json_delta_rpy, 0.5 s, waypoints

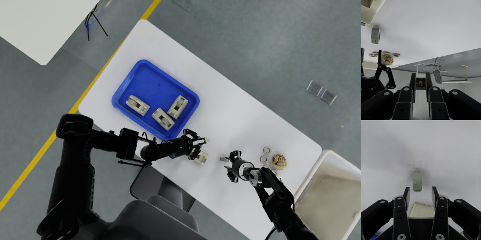R 292 -134 71, -10 19 -98, -90 -44 1, 40. L 309 33 148, 58 -58 -57, 71 71 -1, 17. Camera 306 148 1003, 3 2 -100, 56 -83 0

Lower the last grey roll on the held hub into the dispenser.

{"right": {"position": {"x": 2.2, "y": 8.0, "z": -22.3}, "rotation": {"roll": -0.2, "pitch": -0.2, "yaw": 0.5}, "grip": 0.45}, "left": {"position": {"x": -0.1, "y": 0.0, "z": -0.1}, "grip": 0.13}}
